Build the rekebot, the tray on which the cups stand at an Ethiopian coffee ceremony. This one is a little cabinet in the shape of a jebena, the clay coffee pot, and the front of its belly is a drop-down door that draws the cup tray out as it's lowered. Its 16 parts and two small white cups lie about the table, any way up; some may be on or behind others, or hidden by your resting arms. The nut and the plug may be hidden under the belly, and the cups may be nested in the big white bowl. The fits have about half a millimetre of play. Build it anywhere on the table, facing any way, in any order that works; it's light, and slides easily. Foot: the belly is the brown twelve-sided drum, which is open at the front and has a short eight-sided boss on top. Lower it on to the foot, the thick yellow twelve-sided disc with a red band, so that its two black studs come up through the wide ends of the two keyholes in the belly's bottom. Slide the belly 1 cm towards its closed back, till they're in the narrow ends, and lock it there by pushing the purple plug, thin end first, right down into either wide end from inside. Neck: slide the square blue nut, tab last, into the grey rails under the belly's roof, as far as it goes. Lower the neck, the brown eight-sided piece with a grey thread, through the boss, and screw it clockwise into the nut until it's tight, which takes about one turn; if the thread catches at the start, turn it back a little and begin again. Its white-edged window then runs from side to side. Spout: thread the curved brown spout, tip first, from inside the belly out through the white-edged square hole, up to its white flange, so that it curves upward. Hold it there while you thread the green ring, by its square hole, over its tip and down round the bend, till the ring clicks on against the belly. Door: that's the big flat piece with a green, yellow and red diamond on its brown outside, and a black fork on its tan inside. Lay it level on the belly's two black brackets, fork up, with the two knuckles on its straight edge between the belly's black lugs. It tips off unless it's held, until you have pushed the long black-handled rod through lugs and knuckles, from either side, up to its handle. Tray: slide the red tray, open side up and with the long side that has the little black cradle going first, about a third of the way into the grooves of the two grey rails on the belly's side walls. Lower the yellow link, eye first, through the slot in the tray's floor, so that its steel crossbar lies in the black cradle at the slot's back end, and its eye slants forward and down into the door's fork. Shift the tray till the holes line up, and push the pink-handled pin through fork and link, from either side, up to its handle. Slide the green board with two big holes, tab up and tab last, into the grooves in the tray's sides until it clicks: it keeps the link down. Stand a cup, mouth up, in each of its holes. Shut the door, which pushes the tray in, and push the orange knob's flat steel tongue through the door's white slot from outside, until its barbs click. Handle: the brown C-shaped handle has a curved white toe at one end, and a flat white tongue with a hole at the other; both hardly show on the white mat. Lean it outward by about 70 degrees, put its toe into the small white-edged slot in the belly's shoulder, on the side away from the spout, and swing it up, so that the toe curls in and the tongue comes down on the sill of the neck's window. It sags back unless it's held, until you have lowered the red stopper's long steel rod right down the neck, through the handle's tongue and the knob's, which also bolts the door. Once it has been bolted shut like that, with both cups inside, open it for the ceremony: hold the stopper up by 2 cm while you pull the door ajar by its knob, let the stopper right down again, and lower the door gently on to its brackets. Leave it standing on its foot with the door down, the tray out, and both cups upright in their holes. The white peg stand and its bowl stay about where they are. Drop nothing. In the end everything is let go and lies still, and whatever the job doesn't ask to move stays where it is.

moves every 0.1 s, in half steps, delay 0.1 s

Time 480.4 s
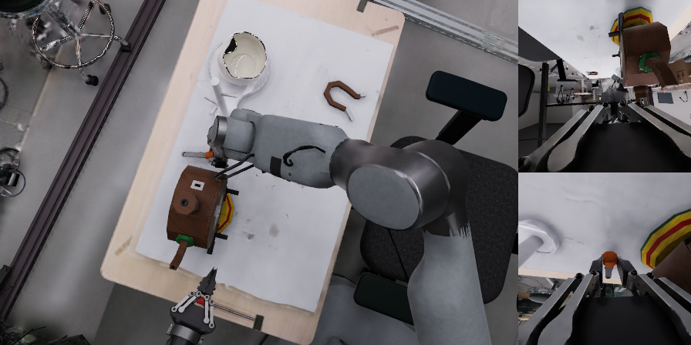C582 R467753297465594502492499400026e549617264 L478706228534546582408500538000e424621095

R499496498
R497496499
R497496499
R497496499
R497494499
R497494499
R497496499
hold
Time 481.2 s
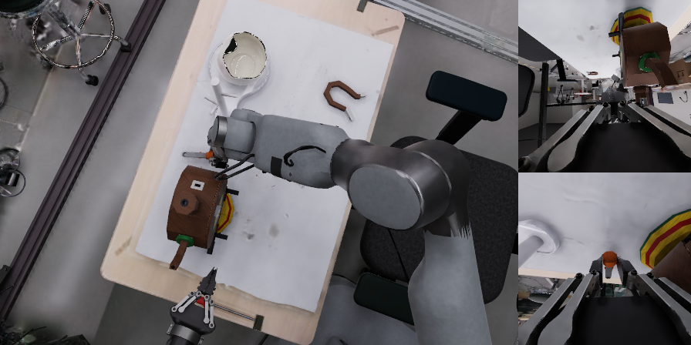C582 R467753297465594502492499400026e550616264 L478706228534546582408500538000e424621095

hold
R511490507500504500490e509490499
R546468526498518501490e538470500
R593446544496534500490e577450500
R628434541491546501490e611438493
R639436513484552505490e633440487
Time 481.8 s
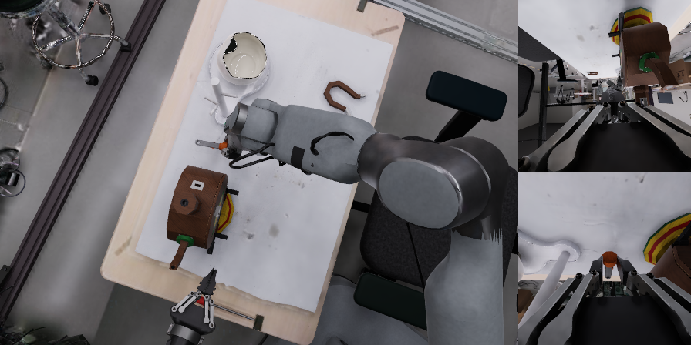C582 R480745303465594505475496403026e560610263 L478706228534546582408500538000e424621095

R637448475477552509490e645454480
R618466440471548510490e640472476
R586480417469540510490e621490476
R553488418473528509490e594502481
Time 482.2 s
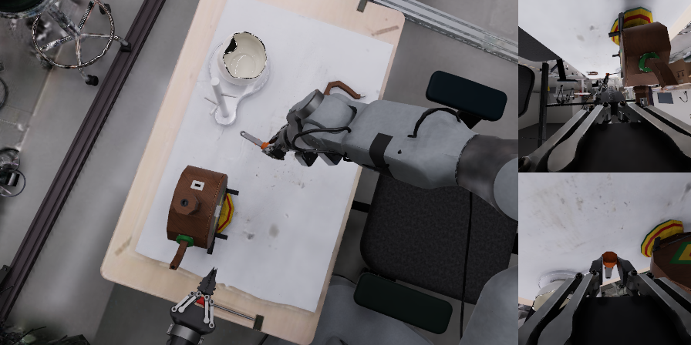C582 R506736297462592503442478421026e586602260 L478706228534546582408500538000e424621095

R526494442481516507490e557506486
R508496474492506502490e523502495
R500498496
hold
